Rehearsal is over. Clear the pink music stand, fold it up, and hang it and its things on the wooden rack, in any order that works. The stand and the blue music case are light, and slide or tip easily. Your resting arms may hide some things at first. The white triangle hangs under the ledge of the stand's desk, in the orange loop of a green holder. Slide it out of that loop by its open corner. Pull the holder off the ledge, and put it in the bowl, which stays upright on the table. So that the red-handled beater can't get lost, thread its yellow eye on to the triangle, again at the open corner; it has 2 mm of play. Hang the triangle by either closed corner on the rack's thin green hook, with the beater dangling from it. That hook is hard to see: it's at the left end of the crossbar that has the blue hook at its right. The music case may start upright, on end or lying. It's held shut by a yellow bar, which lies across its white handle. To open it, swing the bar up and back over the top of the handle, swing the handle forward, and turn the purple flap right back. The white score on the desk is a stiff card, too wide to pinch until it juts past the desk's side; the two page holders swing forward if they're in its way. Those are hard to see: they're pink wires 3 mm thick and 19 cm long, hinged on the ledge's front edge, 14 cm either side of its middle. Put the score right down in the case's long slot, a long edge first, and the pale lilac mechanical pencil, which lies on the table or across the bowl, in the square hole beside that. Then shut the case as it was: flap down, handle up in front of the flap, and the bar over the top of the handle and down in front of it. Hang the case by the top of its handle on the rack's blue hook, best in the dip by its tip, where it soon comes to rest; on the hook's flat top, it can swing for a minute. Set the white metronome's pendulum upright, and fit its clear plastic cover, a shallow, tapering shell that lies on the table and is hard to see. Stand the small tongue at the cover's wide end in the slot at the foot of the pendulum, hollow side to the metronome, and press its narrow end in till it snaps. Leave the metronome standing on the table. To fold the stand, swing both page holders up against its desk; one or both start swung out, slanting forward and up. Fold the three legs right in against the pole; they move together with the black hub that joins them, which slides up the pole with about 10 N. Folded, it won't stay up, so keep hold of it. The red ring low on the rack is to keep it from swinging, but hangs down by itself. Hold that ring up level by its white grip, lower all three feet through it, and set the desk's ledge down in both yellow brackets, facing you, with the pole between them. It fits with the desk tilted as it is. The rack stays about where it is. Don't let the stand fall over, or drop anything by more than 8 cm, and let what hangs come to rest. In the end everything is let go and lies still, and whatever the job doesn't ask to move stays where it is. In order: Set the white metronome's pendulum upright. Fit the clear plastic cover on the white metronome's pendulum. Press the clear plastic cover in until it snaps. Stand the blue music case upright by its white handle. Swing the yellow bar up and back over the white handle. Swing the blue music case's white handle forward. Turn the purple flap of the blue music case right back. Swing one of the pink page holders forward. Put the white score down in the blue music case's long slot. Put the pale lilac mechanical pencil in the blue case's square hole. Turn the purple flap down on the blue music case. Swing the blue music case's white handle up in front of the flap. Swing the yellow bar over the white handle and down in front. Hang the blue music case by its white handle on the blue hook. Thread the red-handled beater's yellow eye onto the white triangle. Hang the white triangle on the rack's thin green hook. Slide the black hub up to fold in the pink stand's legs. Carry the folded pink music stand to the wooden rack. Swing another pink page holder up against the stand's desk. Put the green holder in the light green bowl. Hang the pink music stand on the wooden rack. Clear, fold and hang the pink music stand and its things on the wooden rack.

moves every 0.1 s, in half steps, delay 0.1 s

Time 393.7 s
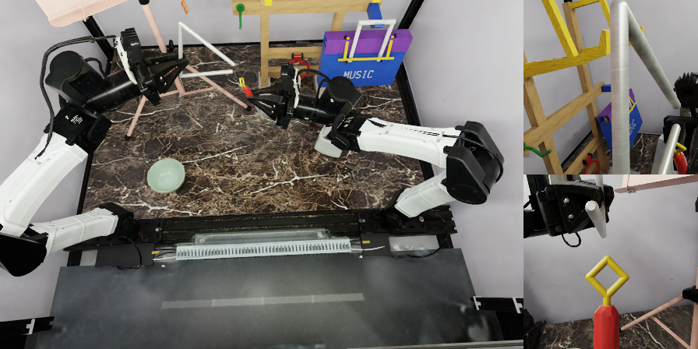C567 R491631355403484517516507598012 L460607361590488542543514411008

R508416488517496525490
R508424488516496523490
R507446490512498518490
R505472492508498510490
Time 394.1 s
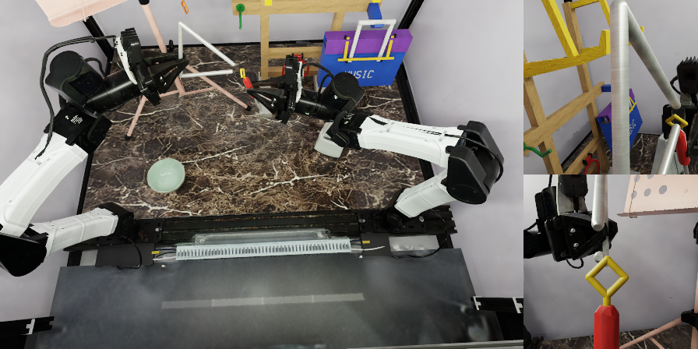C567 R491623355404475516516503599012 L460607361590488542543514411008

R503490495
hold
hold
R499506502
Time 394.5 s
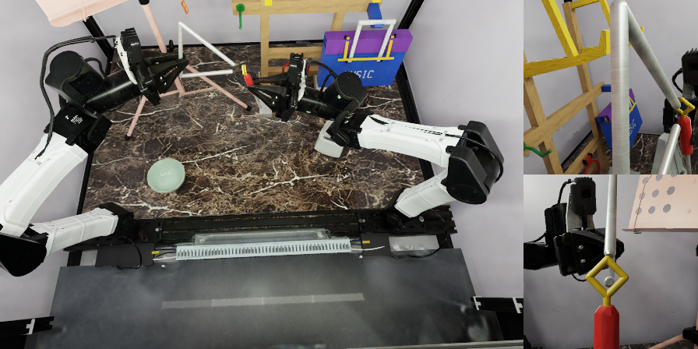C567 R492620354405471514514500599012 L460607361590488542543514411008

R499506502
R499506502
R499506502
R499506502
R499506502
R499506502
R499506502
R499506502
R499506502
R499504502
hold
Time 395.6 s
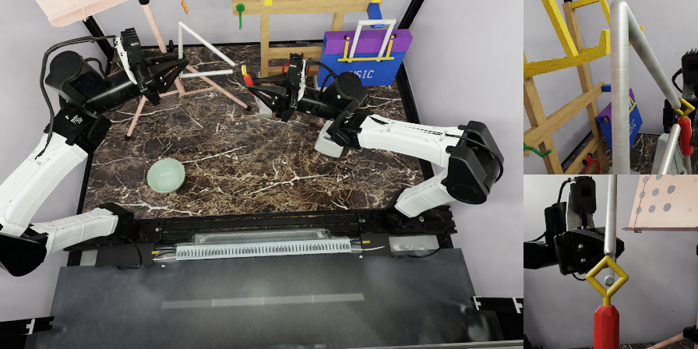C567 R492620354405472514514500599012 L460607361590488542543514411008

hold
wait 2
R494502501498502499490
R487502501498502496490
R484502502497502493490
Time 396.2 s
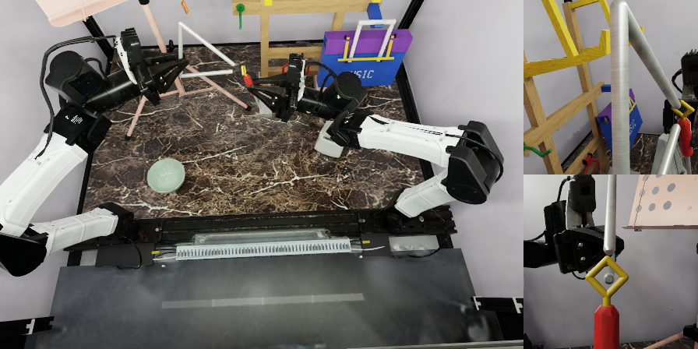C567 R492621354405472514514501599012 L460607361590488542543514411008

R482500505497504493490
R482494510499506494490
R482494510500506496490
R487496509502506497490
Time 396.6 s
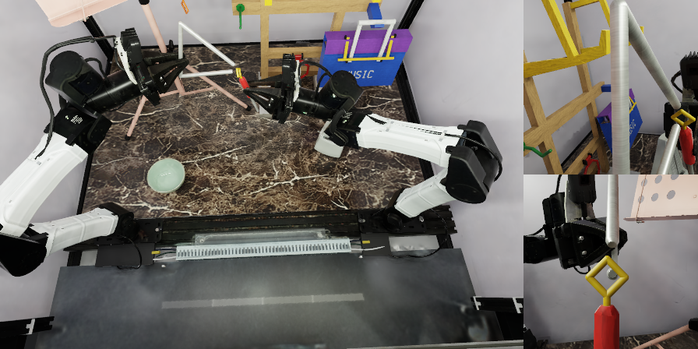C567 R489622353404476514514503599012 L460607361590488542543514411008

R493496507503506499490
R498492506503506499490
R500490504504504500490
R500490504504504500490
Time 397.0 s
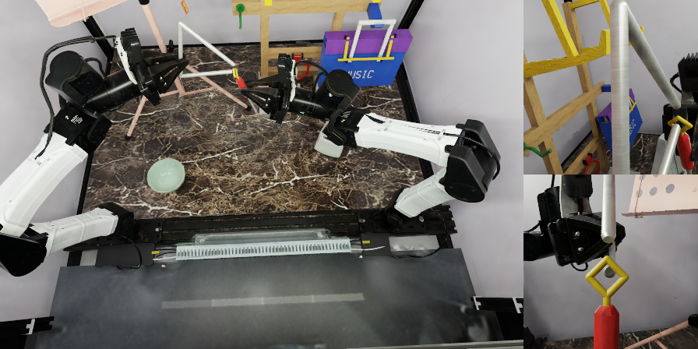C567 R488623354404478515515504599012 L460607361590488542543514411008

R500486504505504503490
R501486503505504503490
R501488503
R500494500
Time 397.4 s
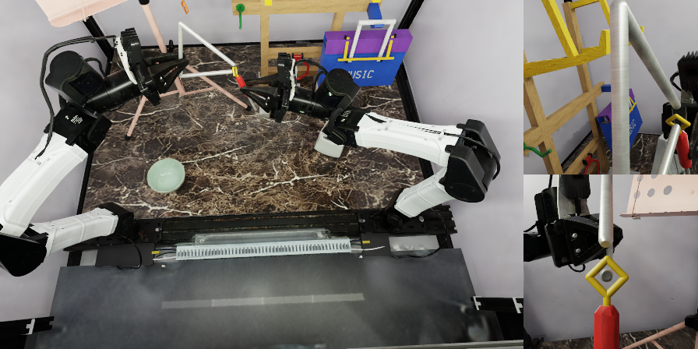C567 R488622354404478516516503599012 L460607361590488542543514411008

R500496500
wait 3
R497500498
R493500500
R490500501
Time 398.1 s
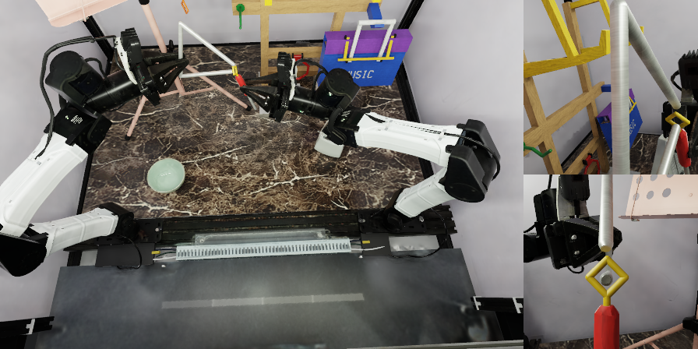C567 R487622354404478517517502599012 L460607361590488542543514411008

R490498501
R492496502
R492496502
R492498502
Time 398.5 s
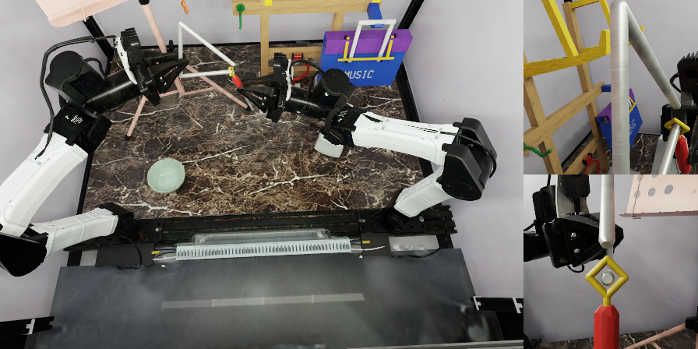C567 R486622354404478516516502599012 L460607361590488542543514411008

R489498502
R490498501
R490496501
R490496501
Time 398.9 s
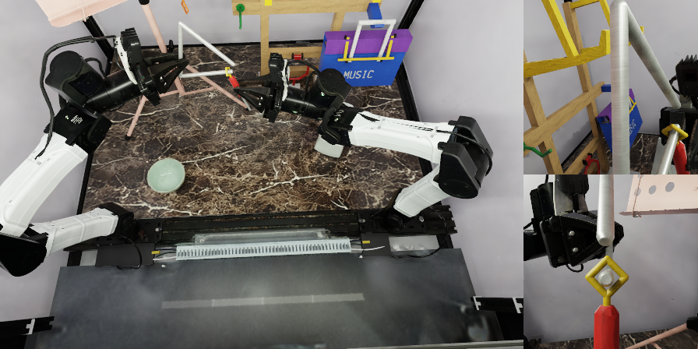C567 R484623355404479516516502599012 L460607361590488542543514411008

R490496501
R493494503
R499494502
R502494501
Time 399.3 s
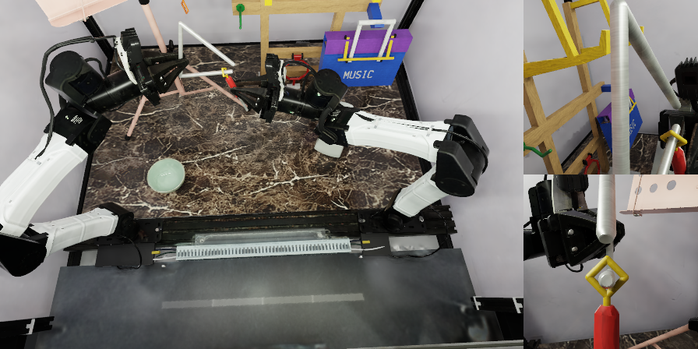C567 R482623355404479516516502599012 L460607361590488542543514411008

R503494499
R503492499
R503494499
R503496499
R501496498
R502496501
R502496501
R501496498
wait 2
R492500502
R482500502
R473502504
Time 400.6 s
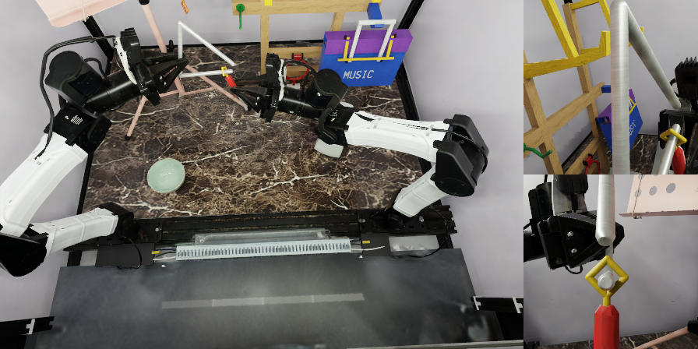C567 R482623355404478516516502599012 L460607361590487542543514411008

R469504504
R472502503
R475502503
R477500502
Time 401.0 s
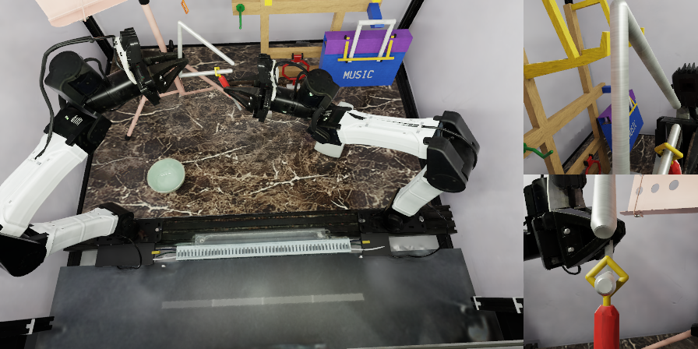C567 R478624356404477516516502599012 L460607361590487542544514411008

R479500503
R479500503
R479500503
R484498502
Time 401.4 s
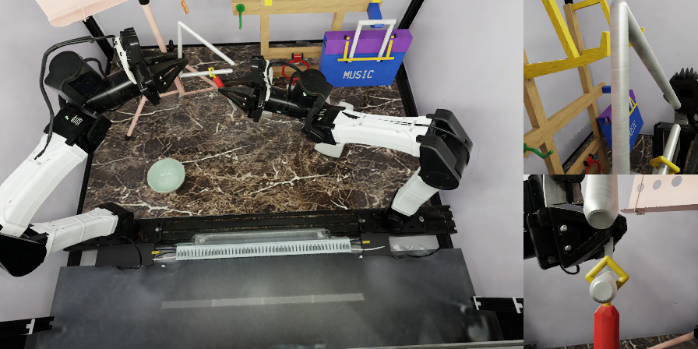C567 R475624356404478516516502599012 L460607361590487542544514411008

R490496501
R496496500
R497494501
R497496501
R497496501
R497496501
R497496501
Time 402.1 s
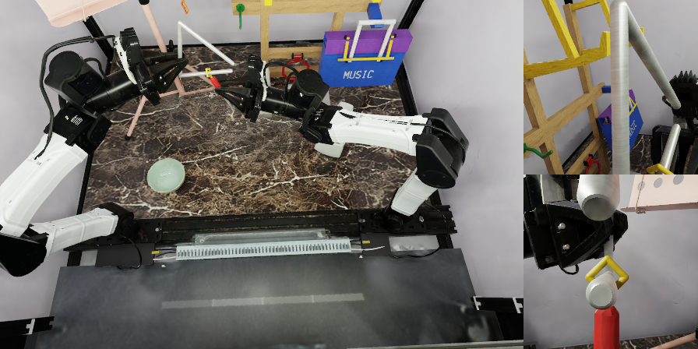C567 R474625356404478516516502599012 L460607361590487542544514411008

R498494499
R500494500
R500496500
R502496501 L502504501
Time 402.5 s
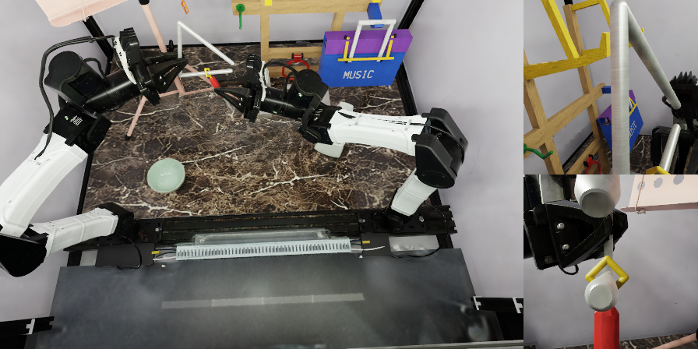C567 R473625356404478516516502599012 L460606360590487542544515411008

L502504501
L502504501
L502504501
L502504501
L502504501
L501504503
L501504503
hold
L502504501
hold
L501504503
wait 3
R500498500501500503533
R500498500501500503533
R501498498501500503529
R498516499 L496486495506498499493
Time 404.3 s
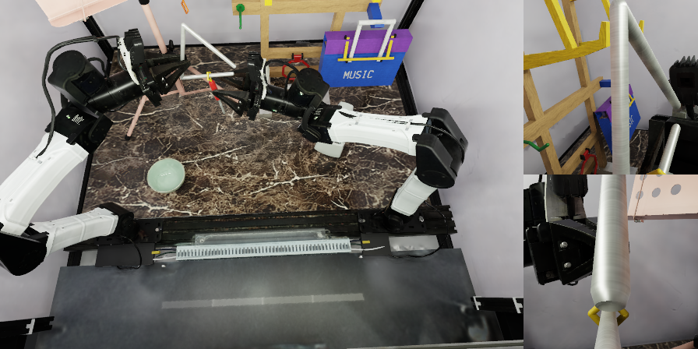C567 R473622356405474517517501599043 L461609361590491542543512410008

R496526500497498493500 L494474491510498495493
R496528500495498492500 L494472491510498495493
R496528500495498492500 L493472493510498495493
R514534497495498492500 L493472493510498495493
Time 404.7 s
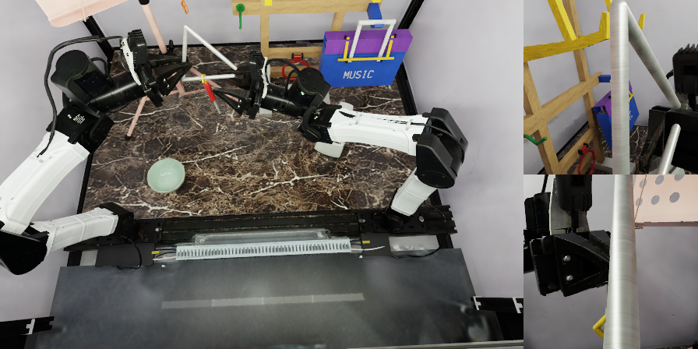C567 R474621356405473517517500599044 L461610362590492542543511410008

R530542493495498492500 L494476494509498497493
R530536493497498493500 L498484496507500497493
R540510490 L500490500
R543486492506498506500 L499494502
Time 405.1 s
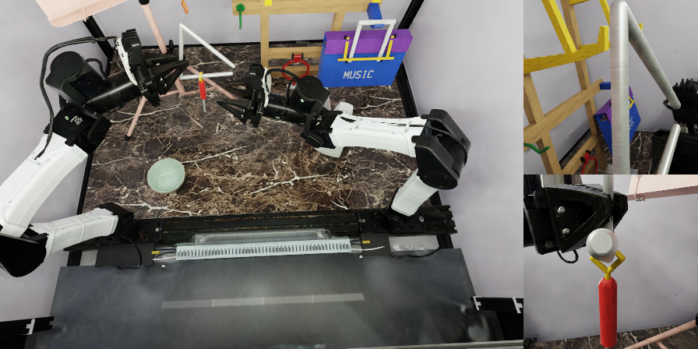C567 R475629355404480517517503599044 L460608360590489542543513411008

R548488493505500508500
R537488495504500505500
R532490495
R529492495
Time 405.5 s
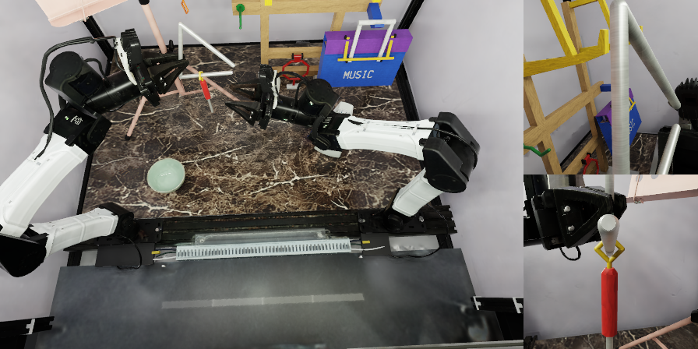C567 R480629355404479517517502598044 L460607360590488541543514411008

R531496496
R531496496
R528494497
R529494495 L503504502
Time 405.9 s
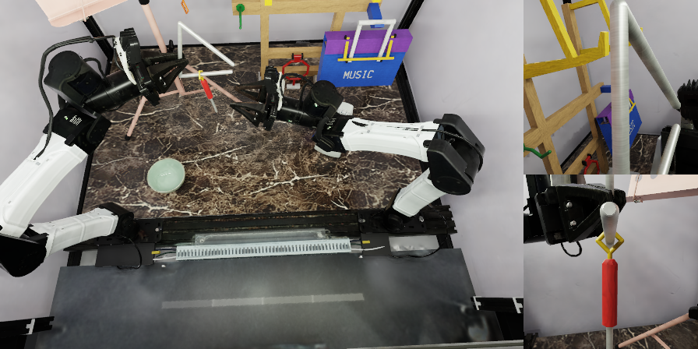C567 R482630354404479517517502598044 L460606360590488541543514411008

R525492497 L502504501
R521490497
R516488498
R513490499
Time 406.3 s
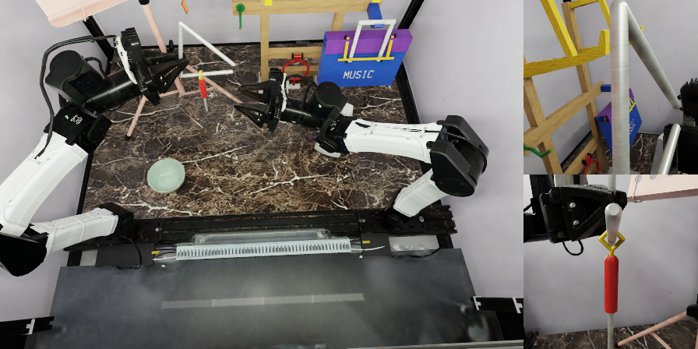C567 R484631354404478517517501598044 L461607361590488541543514411008

R513492499
R513492499
R510492499
R506492499
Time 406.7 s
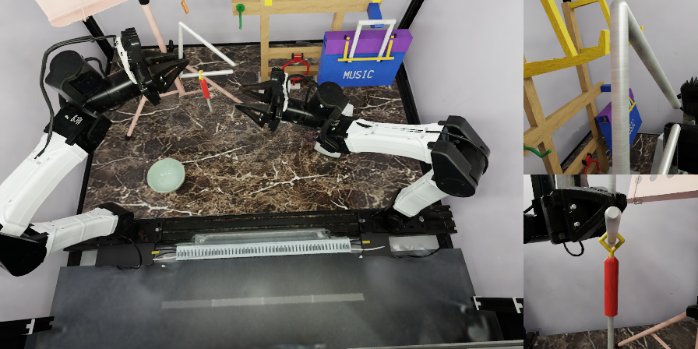C567 R485630354404478517517501599044 L461607361590488541543514411008

R503496499
hold
hold
hold
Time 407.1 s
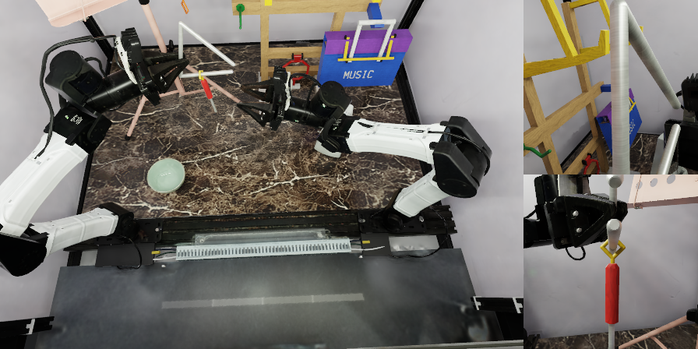C567 R486629354404477516517501599044 L461607361590488541543514411008

hold
hold
hold
hold
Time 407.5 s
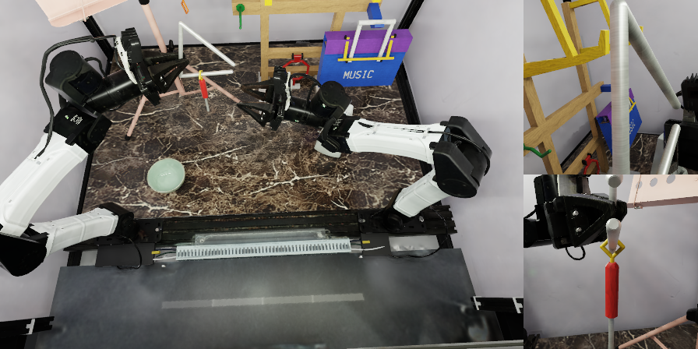C567 R486629354404477516517501599044 L461607361590488541543514411008

hold
hold
hold
hold
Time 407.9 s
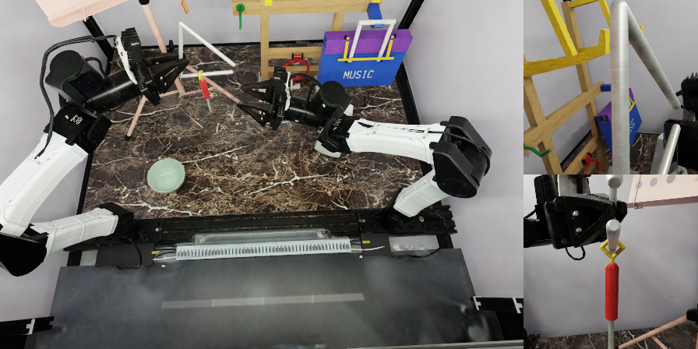C567 R486629354404477516517501599044 L461607361590488542543514411008

hold
hold
hold
hold
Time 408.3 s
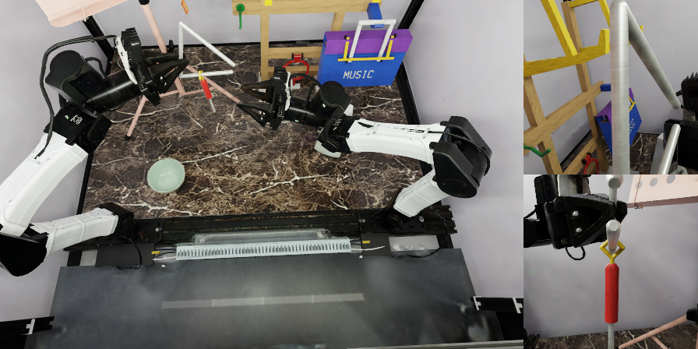C567 R486629354404477516517501599044 L461607361590488542543514411008

hold
hold
hold
hold
